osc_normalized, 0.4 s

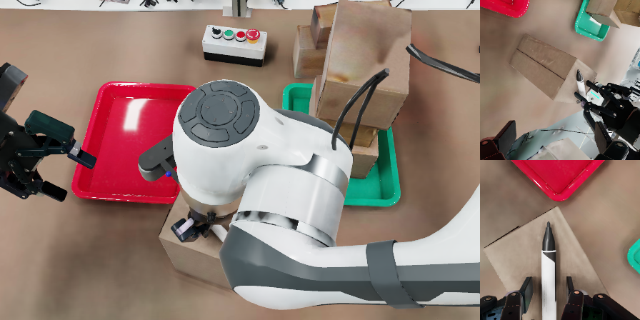R 231 42 230, 10 8 -99, 65 -76 0, 41. L 266 241 309, -22 -75 -62, 27 -66 70, 88. Camera -8 -3 860, 49 0 -87, 0 -100 0

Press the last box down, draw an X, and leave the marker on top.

[-0.026, -0.102, 0.359, 0.001, -0.004, -0.001, -0.40, 0.000, 0.000, 0.000, 0.000, 0.000, 0.000, -1.00]
